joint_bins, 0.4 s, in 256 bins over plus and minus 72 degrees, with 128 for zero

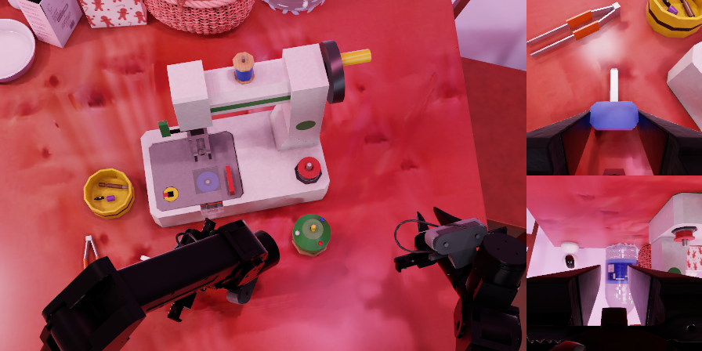R joints -18 47 24 -11 -26 -17, 283 -312 152, 84 21 -50, -24 97 0, 27. L joints -56 124 82 -73 -31 48, 243 111 28, 22 59 -77, 93 -36 0, 46. Camera -13 -43 1106, 36 -1 -93, -3 -100 0

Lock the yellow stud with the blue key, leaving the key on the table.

128 128 128 128 128 128 80 128 130 127 131 128 128 103
